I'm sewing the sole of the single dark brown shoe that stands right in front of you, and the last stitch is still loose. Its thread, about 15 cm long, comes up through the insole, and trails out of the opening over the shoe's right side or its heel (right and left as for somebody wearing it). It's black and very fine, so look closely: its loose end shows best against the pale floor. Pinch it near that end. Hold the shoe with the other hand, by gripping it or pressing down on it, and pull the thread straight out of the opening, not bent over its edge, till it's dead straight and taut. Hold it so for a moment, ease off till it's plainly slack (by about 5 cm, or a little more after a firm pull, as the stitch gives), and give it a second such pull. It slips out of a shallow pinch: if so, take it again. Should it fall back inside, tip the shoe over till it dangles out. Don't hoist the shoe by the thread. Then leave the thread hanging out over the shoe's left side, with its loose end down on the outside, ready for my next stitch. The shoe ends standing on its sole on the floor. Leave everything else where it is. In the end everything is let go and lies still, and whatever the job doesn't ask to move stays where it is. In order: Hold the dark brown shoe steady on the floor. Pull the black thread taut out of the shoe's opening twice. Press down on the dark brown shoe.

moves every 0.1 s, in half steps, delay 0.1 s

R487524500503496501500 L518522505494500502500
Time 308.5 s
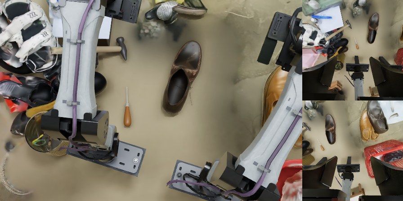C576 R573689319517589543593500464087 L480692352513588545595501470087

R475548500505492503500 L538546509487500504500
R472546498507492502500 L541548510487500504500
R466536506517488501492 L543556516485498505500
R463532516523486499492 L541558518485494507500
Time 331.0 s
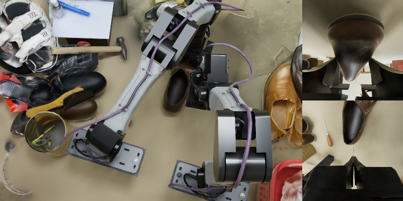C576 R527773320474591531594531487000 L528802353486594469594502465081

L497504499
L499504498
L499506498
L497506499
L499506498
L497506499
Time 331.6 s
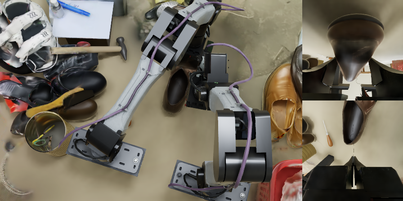C576 R527773320474591531594531487000 L528802353486594469594502465081

L499506498
L499504498
L497506499
L497506499
L497506499
L499504498
L499506498
L497506499
L497506499
L499506498
L499506498
L499506498
L497506499
L497506499
L497506499
L499506498
L499506498
L497506499
L497506499
L499506498
L499506498
L497506499
L497506499
L499506498
R497514516 L499506498
R495530531 L499506498
R490548549 L497506499
R491552564 L499506498
R491542576513502500500 L499506498
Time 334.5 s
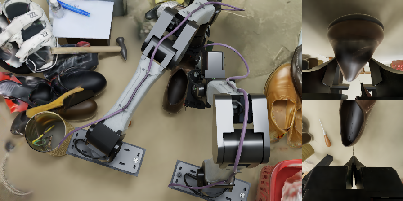C576 R526781321474594523594530486000 L528802353486594469594502465081

R494530586519504500500 L497506499
R496512575521506500500 L499504498
R500502559519506500500 L499504498
R502496546516504499500 L499504498
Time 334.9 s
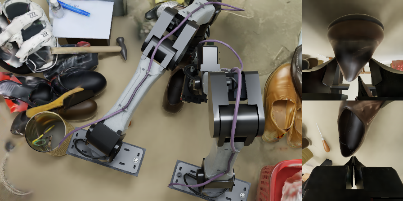C576 R525786326473593524594530487000 L528802353486594469594502465081

R502496539516504499500 L497504499
R505486528515504500500 L497504499
R507476515514504498500 L499504498
R509460495512504498500 L497504499
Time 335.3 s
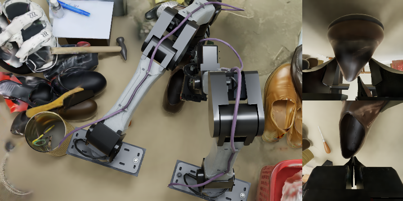C576 R525785327473593525594531487000 L528802353486594469594502465081

R512446477512504498500 L497504499
R514442466510504499500 L497504499
R516448457506504498500 L499504498
R516462459 L499504498
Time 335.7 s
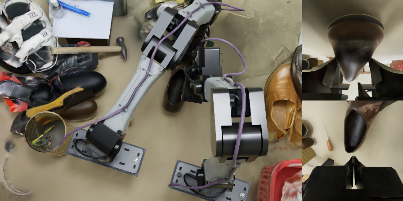C576 R525777324473591531594531489000 L528802353486594469594502465081

R515472462 L499504498
R514484472 L497504499
R512492477 L497504499
R510496480 L497504499
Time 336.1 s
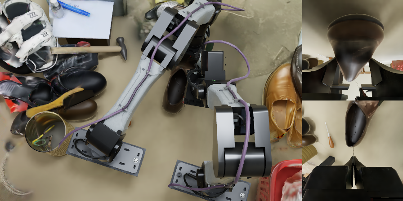C576 R526774322474591532594532488000 L528802353486594469594502465081

R510498480 L497504499
R511498482 L499504498
R511498482 L499504498
R508498485 L497504499
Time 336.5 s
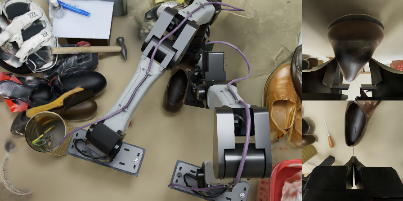C576 R526773321474591532594531487000 L528802353486594469594502465081

R505498488 L499504498
R503502489 L499504498
R501502491 L497504499
R501502491 L497504499
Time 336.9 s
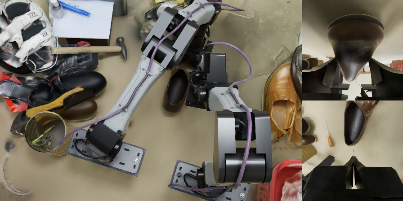C576 R527773321474591533594531488000 L528802353486594469594502465081

R500502494 L499504498
R501502496 L499504498
L499506498
L497504499
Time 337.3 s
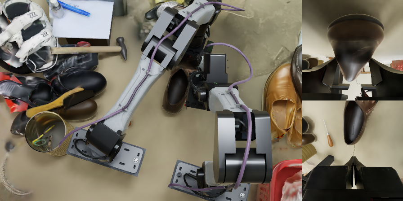C576 R527773320474591532594531488000 L528802353486594469594502465081

L497504499
L497506499
L499506498
L497506499
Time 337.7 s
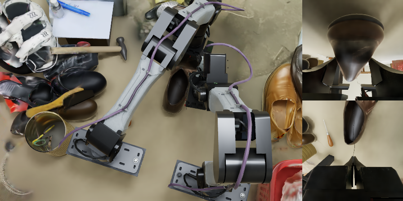C576 R527773320474591532594531487000 L528802353486594469594502465081

L499504498
L499504498
L497506499
L497506499
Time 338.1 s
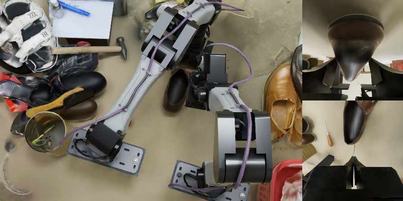C576 R527773320474591532594531487000 L528802353486594469594502465081

L497506499
L499506498
L497504499
L497506499
L499504498
L499504498
L497506499
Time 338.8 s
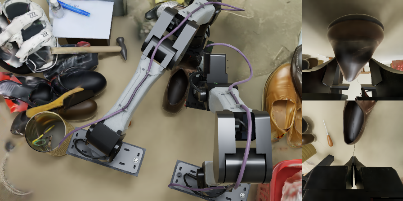C576 R527773320474591532594531487000 L528802353486594469594502465081

L497506499
L497506499
L497504499
L499504498
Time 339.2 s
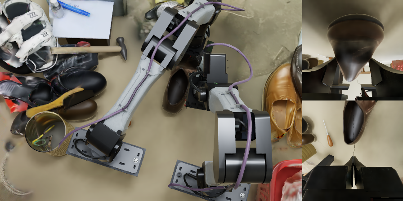C576 R527773320474591532594531487000 L528802353486594469594502465081

L499506498
L499506498
L497506499
L497506499
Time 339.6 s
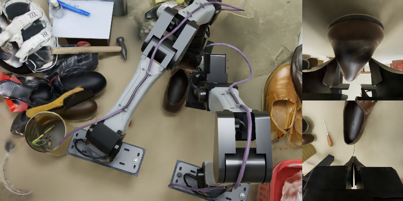C576 R527773320474591532594531487000 L528802353486594469594502465081

L499504498
L499506498
L497506499
L497506499
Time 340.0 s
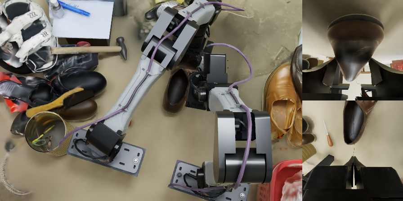C576 R527773320474591532594531487000 L528802353486594469594502465081

L499504498
L499506498
L499504498
L497506499
L497506499
L499504498
R497506505510506497500 L497506499
R495514510520512496500 L497506499
R492516519529516493500 L497506499500500500514
R490510541539518492500 L499504498500500500507
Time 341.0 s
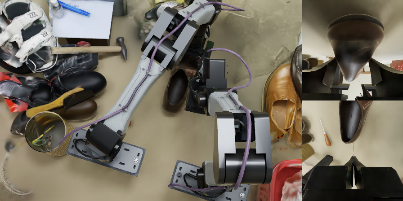C576 R527777316478592533594529484000 L528802353486594469594502465081

R488502554546520492500 L498482501500500500507
R491500564550522492500 L497450503
R491488578551520494500 L495418512
R493482584549518495500 L495390518
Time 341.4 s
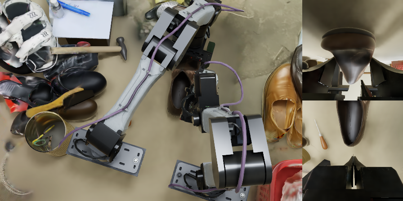C576 R526782313485589542595526481000 L529804353488594469594501465088

R493480582546516498500 L495366525
R493482576543514497500 L482346529
R493478571537512499500 L478360515
R492474574538510501500 L460352513494500506500
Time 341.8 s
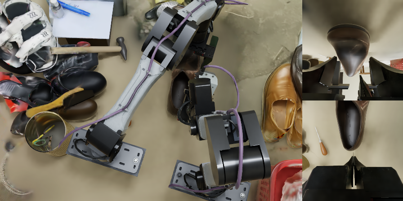C576 R526783315489587549595524478000 L531797357489595471594500465088

R492474574538510501500 L450344516494500506500
R490476566534508502500 L456358512495500506500
R490476560532506502500 L462374506495502506500
R484474568529506499500 L448374502501500504500
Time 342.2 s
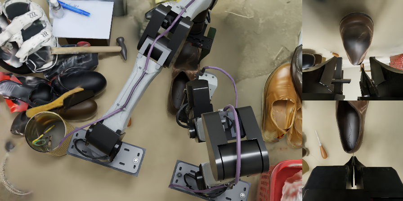C576 R526784316492584553594524477000 L528789361489595471594500466088

R478476570527508498500 L430368505505496503500
R478476570525508498500 L434376504505496503500
R477472579527510498500 L431376520513494500500
R481468579527510500500 L449400516510498499500
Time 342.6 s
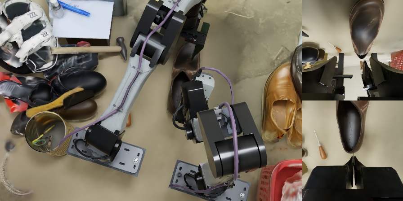C576 R524785316494585553595522476000 L521782361489595471595501468088

R471472581523510495500 L434408504513496500500
R463478581520514491500 L420410506518492498500
R455482583517516488500 L404404509524488497500
R467482574518516490500 L427408521526490496500
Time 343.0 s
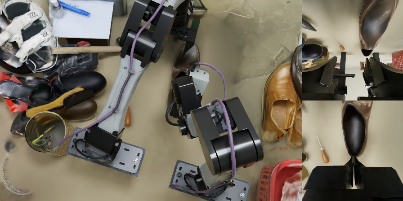C576 R521784321499584554595518475000 L513777361490596473596502472088

R469488569517520488500 L428414525530490495500
R464496566514522485500 L423424516528490495500
R451500570514522483500 L407428504526490496500
R460494567515518489500 L425430509524492497500
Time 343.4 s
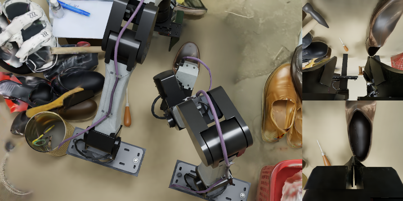C576 R516785325508585552595509471000 L502772363495598483598501479088

R467506561515522487500 L421430517529490497500
R473522553512522486500 L425434513529492497500
R466530553512522484500 L422436506527492498500
R469516548515516489500 L439438507523494499500
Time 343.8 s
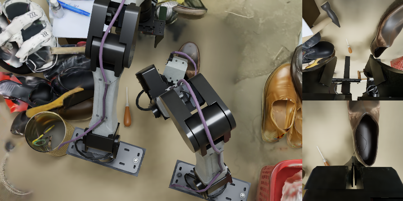C576 R511790329521585549593498464000 L490769365499600493599500486088

R477516547516516491500 L461442508517498501500
R483520545517516493500 L480448502511502503500
R482528543514514491500 L486452496509502501500
R479526540515512493500 L487452493507502502500
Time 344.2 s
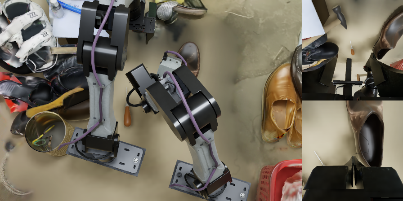C576 R510793330528584547591493459000 L486768367499600498599500489088

R477516541518510496500 L487450492507502502500
R477512541518508498500 L489452491505502503500
R481512540519506500500 L491460490
R479514538520504502500 L494474487
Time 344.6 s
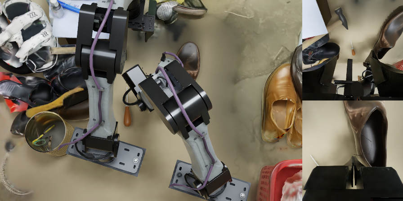C576 R510797330532583545589489456000 L485763368499600503599501487088

R479516538520502502500 L495490485
R476516543520502504500 L496498489
R473510546521502506500 L498500494
R470504550523502507500
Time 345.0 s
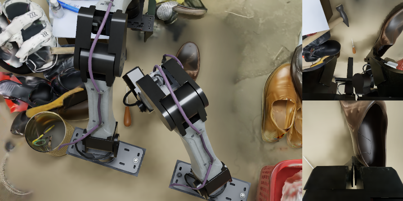C576 R512799329535583543589485456000 L485762366498600500599502487088

R468500550523502507500
R468500550523502507500
R468500550521502508500
R467500548521502508500
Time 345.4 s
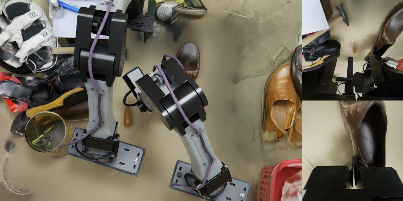C576 R512799329535583544589486456000 L485762366498600500599502487088

R470500543519500508500
R475496533517500507500
R479496528513500508500
R480496523511500509500
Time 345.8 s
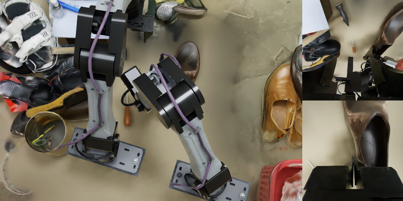C576 R510800333536580548589487455000 L485762366498600500599502487088

R481498519509500510500
R486498515507500508500
R492500507
R503502495
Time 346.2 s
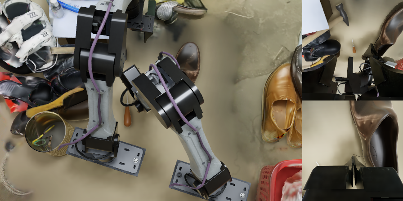C576 R507799336532579553589495454000 L485762366498600500599502487088

R507502489493500498500
R507502489493500498500
R509502489494500495500
R509502489494500495500
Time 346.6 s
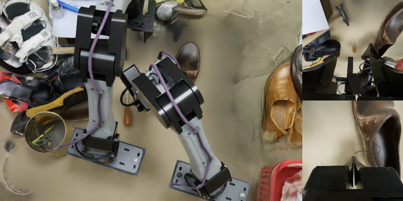C576 R507799336531579553589495455000 L485762366498600500599502487088

R508502491
R508500493
R505500496
R503500497
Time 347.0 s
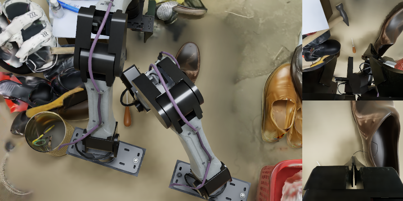C576 R507799335532580551589494455000 L485762366498600500599502487088

hold
hold
hold
hold
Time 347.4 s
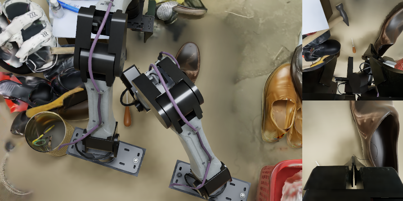C576 R508800335532580551589493455000 L485762366498600500599502487088

hold
hold
hold
hold
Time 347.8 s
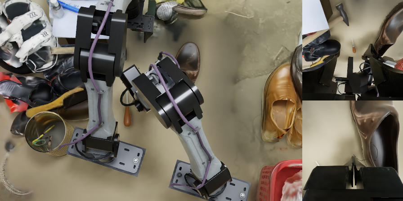C576 R508800335532580551589493455000 L485762366498600500599502487088

hold
hold
hold
hold
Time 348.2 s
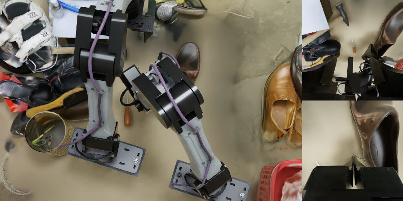C576 R508800335532580551589493455000 L485762366498600500599502487088

hold
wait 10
R501498502500500500514
R501498502500500500512
R501500502500500500509
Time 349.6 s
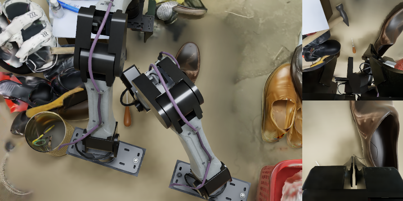C576 R508800335532580551589493455012 L485762366498600500599502487088

hold
hold
hold
hold
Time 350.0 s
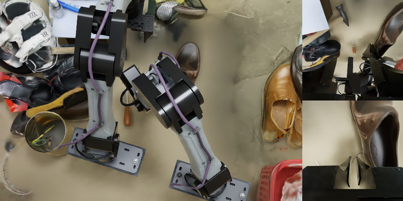C576 R508800335532580551589493455012 L485762366498600500599502487088

hold
hold
hold
R488484489
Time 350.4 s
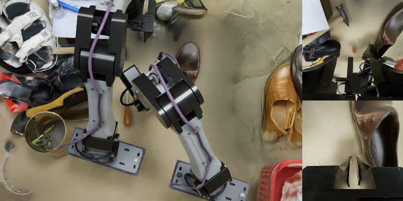C576 R508800335532580551589493455012 L485762366498600500599502487088

R476470476
R472434465498492507500
R468398460497488516500
R482368462495484525512
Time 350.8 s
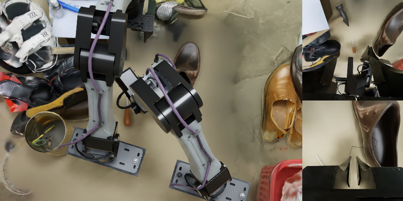C576 R504793332529580552591494458012 L485762366498600500599502487088

R494368456488480527512
R505388450482476523514
R515408449476474518507
R516452453478480509500
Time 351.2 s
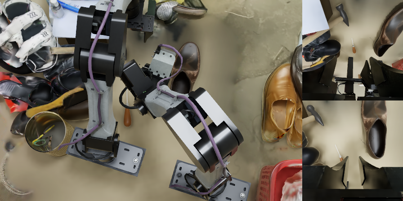C576 R502770331513583555593508465030 L485762366498600500599502487088

R513486454478484505500
R504506461484488501500
R504508472488492502500
R502504479492494502500
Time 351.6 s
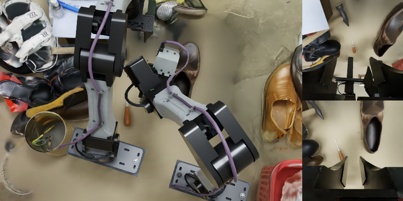C576 R504768327511586550595507469030 L485762366498600500599502487088

R501502483493496504500
R501500485495496504500
R499498492
R499496498
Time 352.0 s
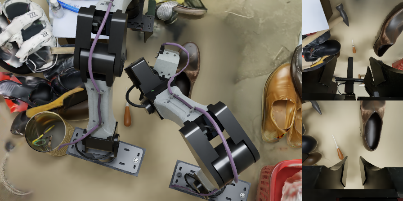C576 R504769325508588547596506471030 L485762366498600500599502487088

hold
hold
hold
hold
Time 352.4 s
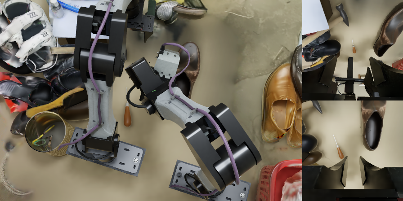C576 R504768325508588547596507471030 L485762366498600500599502487088

hold
hold
hold
hold
hold
